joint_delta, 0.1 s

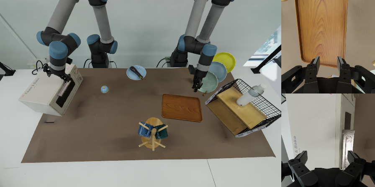R joints -198 -87 109 -115 -120 173, 477 -552 256, -10 -49 -87, 18 85 -50, 85. L joints -201 -90 129 -147 -86 79, 501 380 157, 32 -5 -95, -93 15 -32, 38. Camera 1036 -45 901, -56 3 -83, 4 100 2

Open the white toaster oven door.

R500502500498500499498
